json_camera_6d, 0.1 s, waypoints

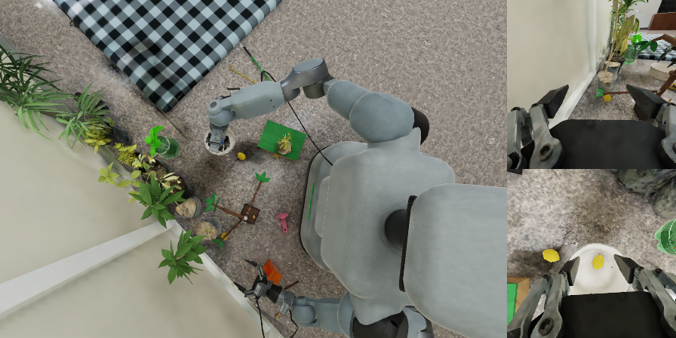R -176 -103 1156, -17 36 92, -98 -20 -10, 65. L -62 431 997, -87 -39 31, 43 -90 7, 101. Camera 1251, -1 -6 -100
{"right": {"position": [-0.176, -0.103, 1.156], "rotation": [-0.144, 0.912, -0.384, -0.975, -0.197, -0.102], "gripper": 0.065}, "left": {"position": [-0.062, 0.431, 0.997], "rotation": [-0.249, -0.195, -0.949, 0.432, -0.899, 0.071], "gripper": 0.101}}

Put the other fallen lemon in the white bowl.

{"right": {"position": [-0.172, -0.081, 1.136], "rotation": [0.063, 0.957, -0.282, -0.988, 0.020, -0.151], "gripper": 0.066}, "left": {"position": [-0.062, 0.431, 0.997], "rotation": [-0.249, -0.195, -0.949, 0.432, -0.899, 0.071], "gripper": 0.101}}
